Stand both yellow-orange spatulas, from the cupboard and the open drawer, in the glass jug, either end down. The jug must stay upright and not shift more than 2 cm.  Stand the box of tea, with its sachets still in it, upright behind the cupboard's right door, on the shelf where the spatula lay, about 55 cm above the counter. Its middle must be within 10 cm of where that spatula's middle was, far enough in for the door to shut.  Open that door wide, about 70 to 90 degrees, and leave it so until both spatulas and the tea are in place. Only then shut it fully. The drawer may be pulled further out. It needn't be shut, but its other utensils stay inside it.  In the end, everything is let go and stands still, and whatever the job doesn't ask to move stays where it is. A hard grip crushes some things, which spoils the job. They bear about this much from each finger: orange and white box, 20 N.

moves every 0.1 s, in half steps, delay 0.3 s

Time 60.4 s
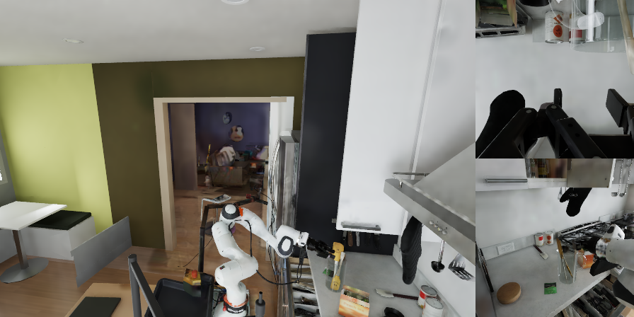C513 R639718554590529466536500593051e479679595

R434490455506510509500
R454492467503508506500
R461488471501506504500
R466484471500506500500
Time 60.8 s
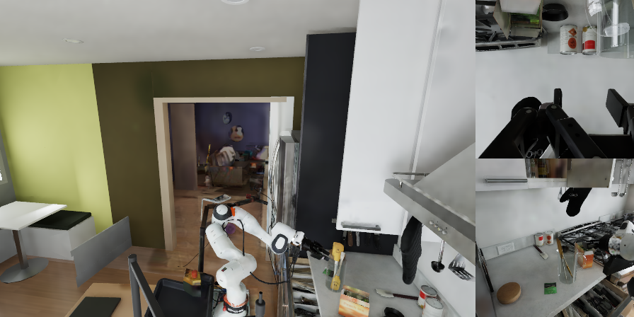C513 R629717548585537463540500592051e468676589

R466480471500506500500
R468480473500508500500
R471480476499508499500
R472476477499506499500
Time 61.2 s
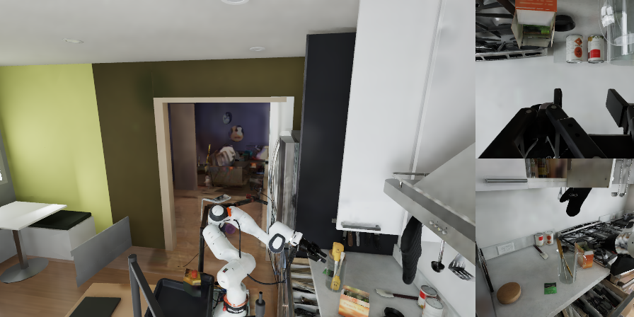C513 R624719545583541463541500591051e463675586

R471474476497506497500
R469474474497506497500
R473474479499506496500
R479474481497506494500
